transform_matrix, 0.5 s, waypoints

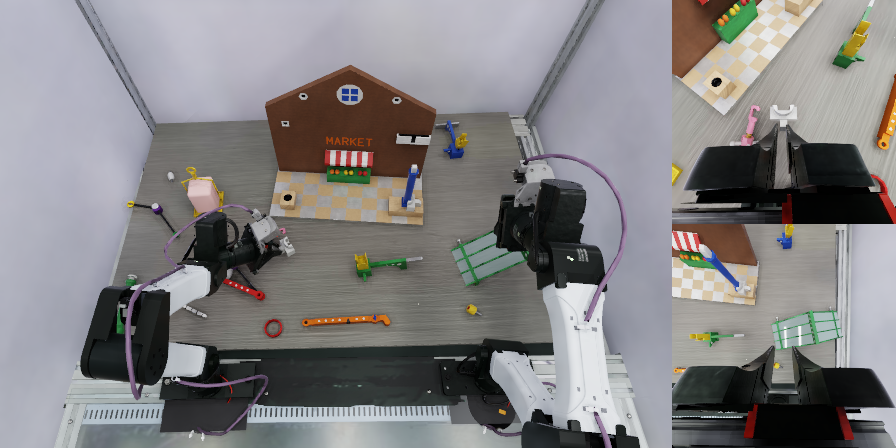R 244 -320 235, 76 -1 -65, 0 -100 1, 26. L 293 164 60, 48 -75 -45, -86 -51 -5, 10. Camera -162 7 966, 50 1 -87, -1 -100 -2
right matrix: 0.651 0.003 0.759 0.244 0.010 -1.000 -0.005 -0.320 0.759 0.011 -0.651 0.235; gripper: 0.026
left matrix: 0.194 -0.857 0.477 0.293 -0.413 -0.512 -0.753 0.164 0.890 -0.051 -0.453 0.060; gripper: 0.010

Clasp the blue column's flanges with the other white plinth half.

right matrix: 0.650 0.004 0.760 0.244 0.011 -1.000 -0.004 -0.320 0.760 0.011 -0.650 0.235
left matrix: 0.181 -0.921 0.346 0.321 -0.440 -0.390 -0.809 0.111 0.880 -0.006 -0.475 0.092; gripper: 0.000
